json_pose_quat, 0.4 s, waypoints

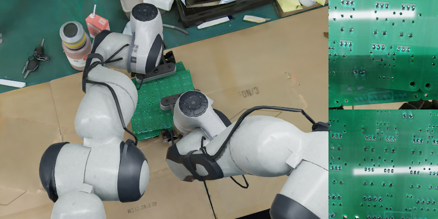R 433 -57 28, 8 -2 -100, -2 -100 1, 88. L 672 -24 19, -5 -1 -100, 0 100 -1, 88. Camera 81 108 1266, 35 -10 -93, -28 -96 0
{"right": {"position": [0.433, -0.057, 0.028], "rotation": [0.007, 0.999, -0.008, 0.040], "gripper": 0.088}, "left": {"position": [0.672, -0.024, 0.019], "rotation": [0.023, 0.000, -1.000, 0.007], "gripper": 0.088}}

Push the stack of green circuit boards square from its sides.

{"right": {"position": [0.460, -0.055, 0.030], "rotation": [-0.001, 0.998, -0.011, 0.059]}, "left": {"position": [0.629, -0.025, 0.017], "rotation": [0.062, -0.014, -0.998, -0.005]}}
